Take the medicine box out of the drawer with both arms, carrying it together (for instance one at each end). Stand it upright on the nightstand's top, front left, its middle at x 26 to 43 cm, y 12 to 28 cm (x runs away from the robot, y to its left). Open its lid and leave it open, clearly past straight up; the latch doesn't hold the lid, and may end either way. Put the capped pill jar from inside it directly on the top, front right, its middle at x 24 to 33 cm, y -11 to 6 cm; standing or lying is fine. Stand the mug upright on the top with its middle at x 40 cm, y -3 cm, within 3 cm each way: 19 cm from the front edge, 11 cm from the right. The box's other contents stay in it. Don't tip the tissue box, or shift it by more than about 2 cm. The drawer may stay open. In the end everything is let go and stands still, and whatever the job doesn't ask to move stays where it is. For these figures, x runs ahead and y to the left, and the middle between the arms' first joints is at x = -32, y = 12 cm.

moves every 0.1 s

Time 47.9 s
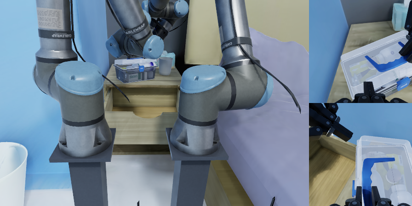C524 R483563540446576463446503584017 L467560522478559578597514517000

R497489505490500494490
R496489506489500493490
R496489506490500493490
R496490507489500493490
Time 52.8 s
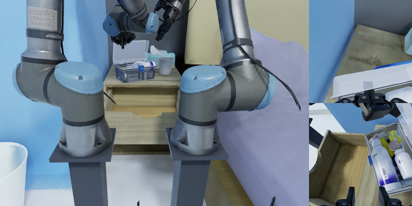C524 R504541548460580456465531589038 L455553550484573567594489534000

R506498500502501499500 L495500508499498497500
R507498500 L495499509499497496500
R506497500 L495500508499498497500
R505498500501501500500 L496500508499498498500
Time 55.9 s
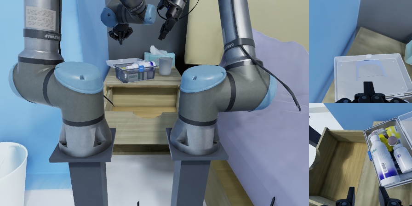C524 R507539549460582459468529590038 L452548556487576564590482540000

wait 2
L508503492499501500500
L530509468496505500500
L556519434493509501500
L570528402491513503500
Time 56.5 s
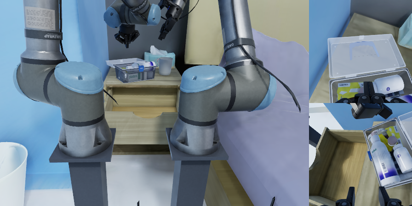C524 R507539549460582459468529590038 L466553541491580560593485535000

L566537381491515505500
L549544373491516506500
L529549379493516507500
L510548397494514507500
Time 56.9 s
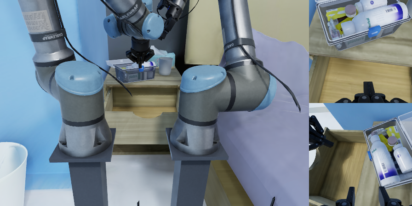C524 R507539549460582459468529590038 L483569497496585552598495517000

L498541423496512507500
L494527453498507505500
L496513480500504502500
L498504495
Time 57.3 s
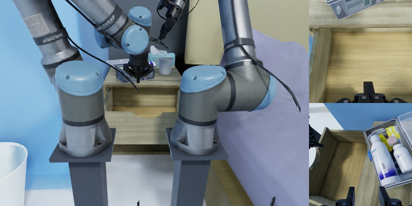C524 R507539549460582459468529590038 L483578480496586550600500508000

hold
hold
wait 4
R495505500501500498500
R483516500502499492500
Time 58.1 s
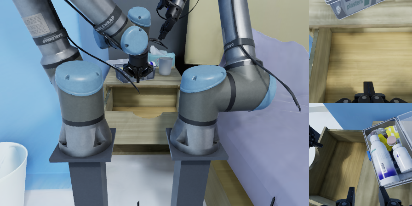C524 R506540549462583460468529590038 L482578480496586551600500508000

R465530499505498485500
R449541500509498478500
R438545500514500475500
R432543500518503476500
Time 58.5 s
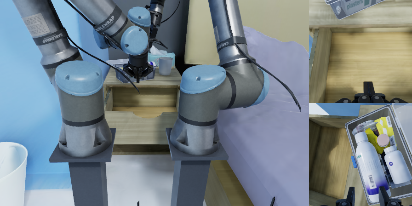C524 R487555549486595473474523594038 L482578480496586551600500508000

R432537498520504479500
R438529497521505484500
R449520496518504489500
R467512496512503494500
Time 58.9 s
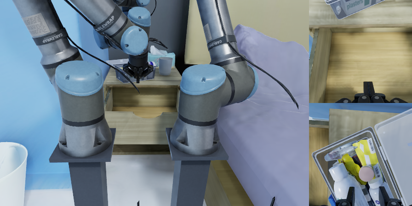C524 R466564548504600498483503598038 L482578480496586551600500508000

R485505497505502498500
R497502498
R501501499
R501502499
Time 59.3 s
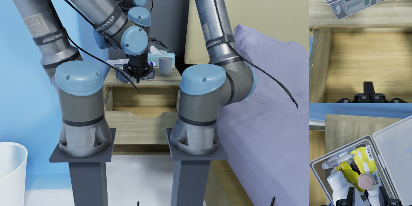C524 R463565547504600500484500599038 L482578480496586551600500508000

R501502499
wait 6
R500506500
R500512501500499500500
R500517501
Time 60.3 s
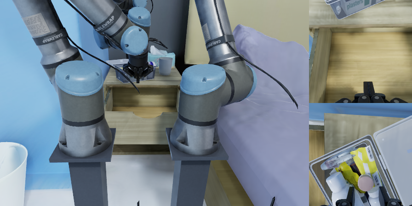C524 R463567547504600501483500599038 L482578480496586551600500508000

R501519501499499499500
R501518500
R501518501499499499500
R500518501
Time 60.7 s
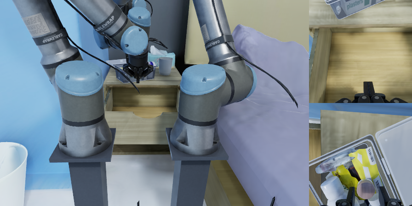C524 R463572547505600500483501599038 L482578480496586551600500508000

R500516500
R501512500
R501510500
R501510500
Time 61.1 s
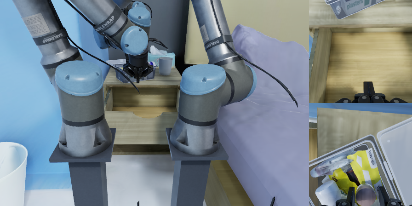C524 R463577547505600500482501598038 L482578480496586551600500508000

R501508500
R501505500
R501503500499499500463
R501503500499499500463
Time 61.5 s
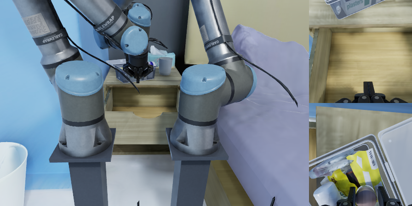C524 R464578547505600499482502598033 L482578480496586551600500508000

R500503500499500500465
R500501501500500500470
R500501501500500500470
R500501500500500500470
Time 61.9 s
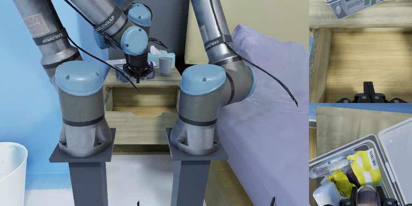C524 R464578547505600499481502598030 L482578480496586551600500508000

R500495500
R500489500
R500483501
R499482501
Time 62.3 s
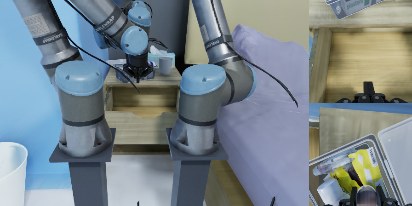C524 R464576547505600499482502598030 L482578480496586551600500508000

R500482501
R500482501
R499482501
R499483501
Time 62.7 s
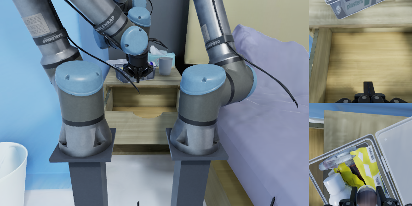C524 R464569547505600499482502598030 L482578480496586551600500508000

R500485500
R500486500
R500491501
R499495501
